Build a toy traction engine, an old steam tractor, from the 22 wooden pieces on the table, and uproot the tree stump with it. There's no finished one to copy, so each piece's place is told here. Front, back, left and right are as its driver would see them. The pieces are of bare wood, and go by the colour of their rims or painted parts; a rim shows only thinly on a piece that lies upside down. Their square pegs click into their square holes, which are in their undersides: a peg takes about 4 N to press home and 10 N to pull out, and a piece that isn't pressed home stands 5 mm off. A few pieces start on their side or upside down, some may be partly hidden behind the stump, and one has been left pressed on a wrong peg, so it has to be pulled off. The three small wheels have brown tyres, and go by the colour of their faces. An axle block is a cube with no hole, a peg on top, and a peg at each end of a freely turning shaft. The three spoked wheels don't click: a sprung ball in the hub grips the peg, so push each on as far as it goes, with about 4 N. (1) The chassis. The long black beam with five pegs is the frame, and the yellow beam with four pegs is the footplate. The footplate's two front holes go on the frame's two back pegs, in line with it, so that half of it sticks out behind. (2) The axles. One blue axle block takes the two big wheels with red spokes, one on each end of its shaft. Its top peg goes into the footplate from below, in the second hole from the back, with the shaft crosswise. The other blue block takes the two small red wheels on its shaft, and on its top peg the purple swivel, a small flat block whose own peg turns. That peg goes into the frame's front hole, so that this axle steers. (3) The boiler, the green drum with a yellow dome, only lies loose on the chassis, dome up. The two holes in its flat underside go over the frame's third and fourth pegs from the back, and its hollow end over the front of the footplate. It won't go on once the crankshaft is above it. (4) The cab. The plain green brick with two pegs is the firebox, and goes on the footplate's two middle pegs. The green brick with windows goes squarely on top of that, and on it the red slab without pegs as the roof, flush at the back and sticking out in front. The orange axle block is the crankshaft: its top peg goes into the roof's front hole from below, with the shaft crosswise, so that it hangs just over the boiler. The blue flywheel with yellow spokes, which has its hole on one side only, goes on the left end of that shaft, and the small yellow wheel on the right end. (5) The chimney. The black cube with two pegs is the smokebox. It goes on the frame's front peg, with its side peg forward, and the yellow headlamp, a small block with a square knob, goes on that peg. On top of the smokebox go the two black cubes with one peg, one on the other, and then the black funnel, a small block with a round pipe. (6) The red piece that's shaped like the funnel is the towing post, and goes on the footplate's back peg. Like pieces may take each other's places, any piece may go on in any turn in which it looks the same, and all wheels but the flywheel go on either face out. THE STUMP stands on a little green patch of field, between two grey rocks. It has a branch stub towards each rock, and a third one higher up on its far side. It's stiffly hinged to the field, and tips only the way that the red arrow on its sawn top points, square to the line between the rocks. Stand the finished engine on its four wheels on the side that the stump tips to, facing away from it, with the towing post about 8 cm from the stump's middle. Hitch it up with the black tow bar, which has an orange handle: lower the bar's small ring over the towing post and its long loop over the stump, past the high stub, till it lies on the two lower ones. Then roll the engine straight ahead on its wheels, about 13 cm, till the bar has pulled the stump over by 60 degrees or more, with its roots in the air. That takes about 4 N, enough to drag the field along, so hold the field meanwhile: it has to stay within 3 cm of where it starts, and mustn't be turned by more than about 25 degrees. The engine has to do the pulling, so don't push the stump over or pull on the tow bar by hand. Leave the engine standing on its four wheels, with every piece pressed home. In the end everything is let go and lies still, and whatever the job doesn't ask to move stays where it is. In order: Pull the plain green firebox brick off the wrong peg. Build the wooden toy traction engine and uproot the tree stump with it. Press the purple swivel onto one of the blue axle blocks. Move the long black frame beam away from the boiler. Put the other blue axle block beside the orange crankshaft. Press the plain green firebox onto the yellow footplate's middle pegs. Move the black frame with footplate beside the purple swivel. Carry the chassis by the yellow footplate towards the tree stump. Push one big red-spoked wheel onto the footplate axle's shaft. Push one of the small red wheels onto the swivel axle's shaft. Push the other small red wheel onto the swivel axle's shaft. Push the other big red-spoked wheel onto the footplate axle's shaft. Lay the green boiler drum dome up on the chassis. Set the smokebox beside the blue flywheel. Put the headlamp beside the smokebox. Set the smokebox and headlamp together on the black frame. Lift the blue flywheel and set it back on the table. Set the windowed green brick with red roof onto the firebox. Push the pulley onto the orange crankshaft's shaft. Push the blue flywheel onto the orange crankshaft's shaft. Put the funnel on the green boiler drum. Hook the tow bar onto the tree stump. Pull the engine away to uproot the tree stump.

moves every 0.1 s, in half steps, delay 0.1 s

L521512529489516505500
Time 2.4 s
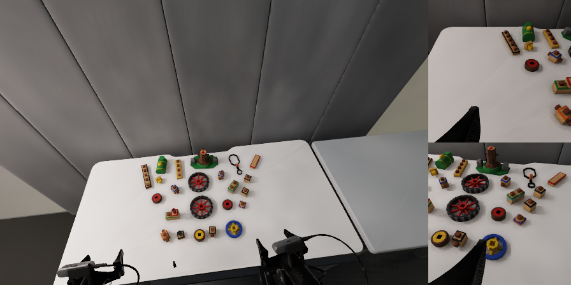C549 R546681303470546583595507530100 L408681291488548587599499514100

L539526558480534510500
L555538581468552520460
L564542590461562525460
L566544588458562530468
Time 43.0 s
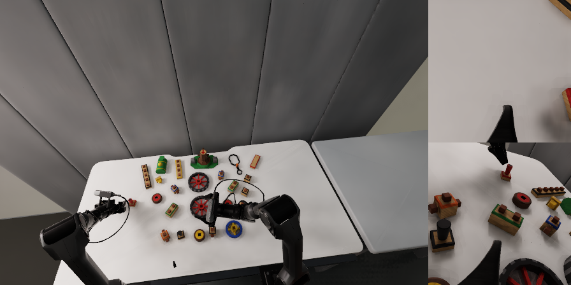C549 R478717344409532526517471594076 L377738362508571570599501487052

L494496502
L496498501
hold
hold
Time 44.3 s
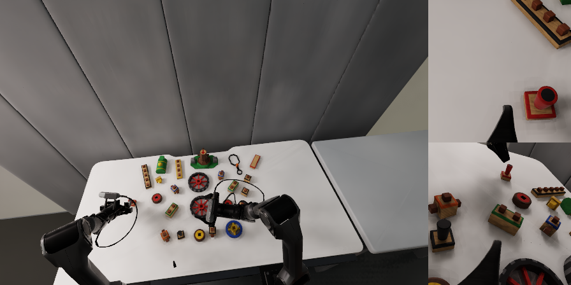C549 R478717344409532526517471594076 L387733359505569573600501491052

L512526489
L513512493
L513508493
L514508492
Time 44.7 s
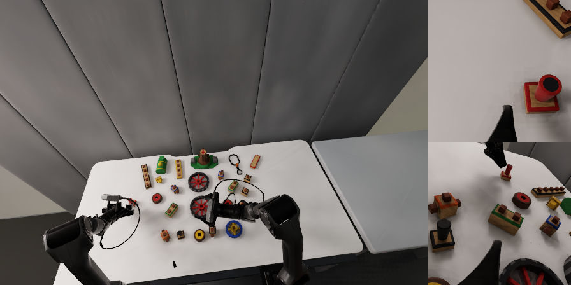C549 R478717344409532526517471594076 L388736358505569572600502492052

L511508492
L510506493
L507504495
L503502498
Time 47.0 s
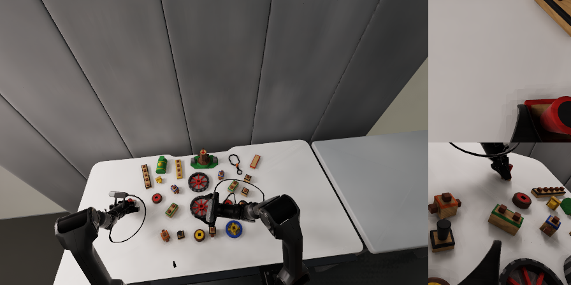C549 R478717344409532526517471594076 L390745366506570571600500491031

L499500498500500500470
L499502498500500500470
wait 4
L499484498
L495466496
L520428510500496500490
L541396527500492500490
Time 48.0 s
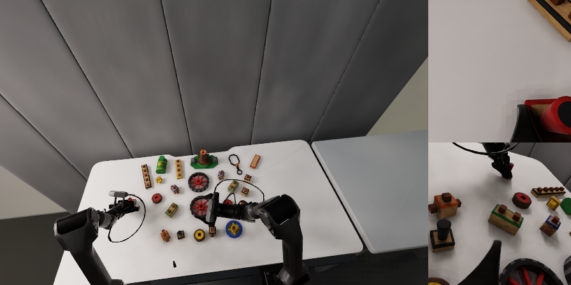C549 R478717344409532526517471594076 L390743366507570571600500491031

L576394549499490498490
L598402565496488498490
L614426574492486496490
L616444577490482497490
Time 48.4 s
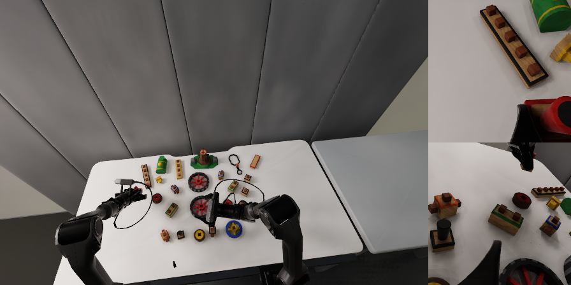C549 R478717344409532526517471594076 L404727375505570571600500494031

L618460576492480499490
L618476576493476500490
L618498576496474501490
L616510577501472504490
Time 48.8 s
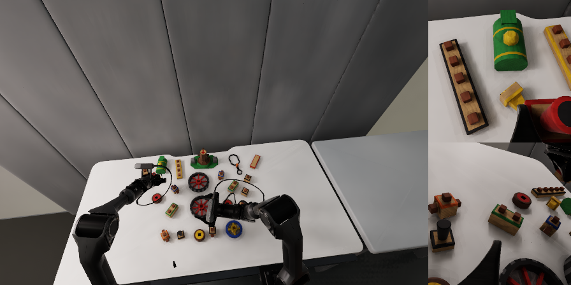C549 R478717344409532526517471594076 L425721389500572569600498502031

L612528575503472505490
L608542573505474504490
L578554555505478504490
L551558537502482503490
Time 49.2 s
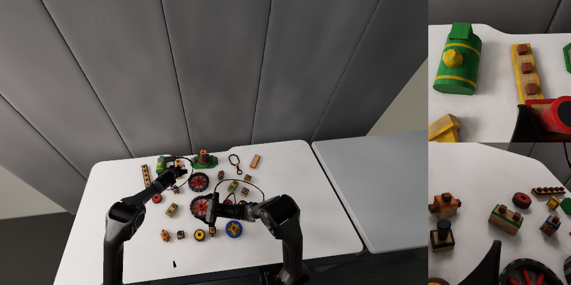C549 R478717344409532526517471594076 L446727402491571570599499513031

L518536519502488503490
L500512510502492503490
L492494506502494503490
L492486506502494503490
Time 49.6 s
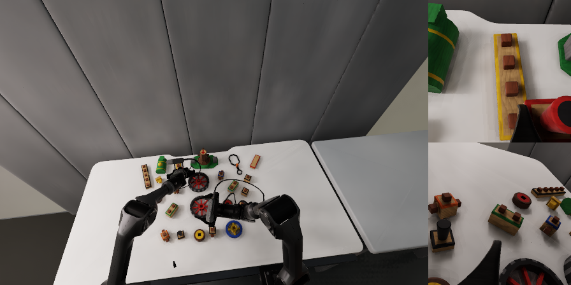C549 R478717344409532526517471594076 L452735405488571569599499517031

L492488503
L491492501
L494494499
L497496500
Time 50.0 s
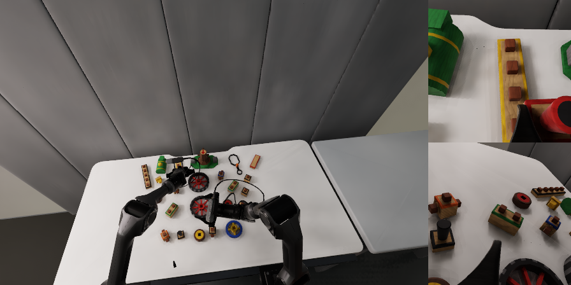C549 R478717344409532526517471594076 L451734406486570570598500519031

L500496500
L503496500
hold
hold
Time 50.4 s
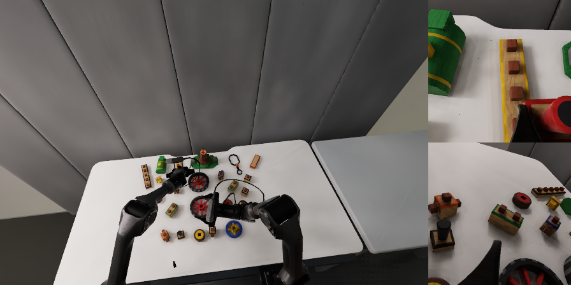C549 R478717344409532526517471594077 L451733406485570570598501520031

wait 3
L488506497
L477514495
L474518494
L476514497
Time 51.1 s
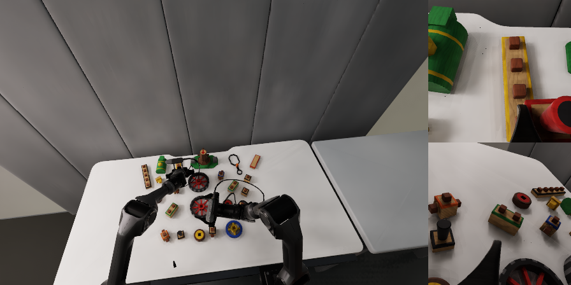C549 R478717344409532526517471594077 L449735405485571569598502520031

L484508502
L491508501
L494510499
L494512499
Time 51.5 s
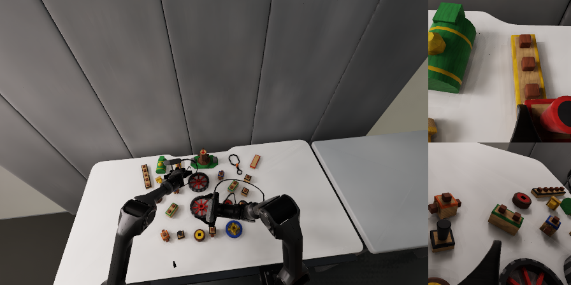C549 R478717344409532526517471594077 L447736405484570570598501521031

L494514499
L492514499
L493514497
L495516496
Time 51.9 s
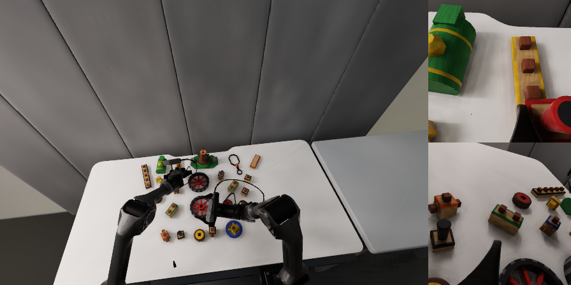C549 R478717344409532526517471594077 L447736406485569570598501521031

L495516496
L497516495
L497514495
L498508497
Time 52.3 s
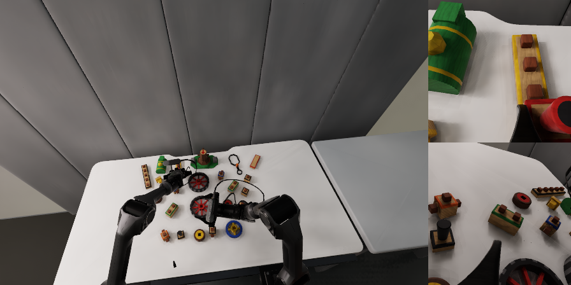C549 R478717344409532526517471594077 L446737405485570570598501520031

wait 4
L500500500
L500502500
hold
L500504500
hold
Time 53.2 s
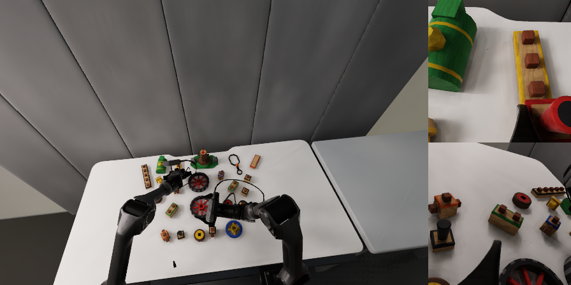C549 R478717344409532526517471594077 L446738405485570570598501520031

hold
L500504500
L500502500497500500490
L500502500
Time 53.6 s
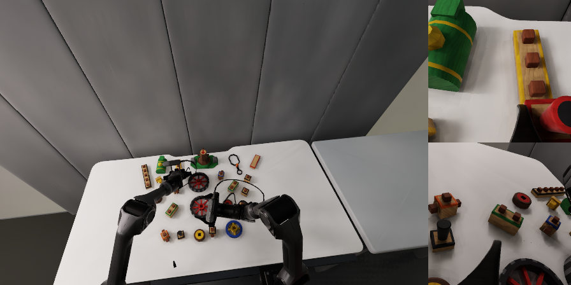C549 R478717344409532526517471594077 L446738405485570570598501520031

L500502500
hold
L501502502
L501502502
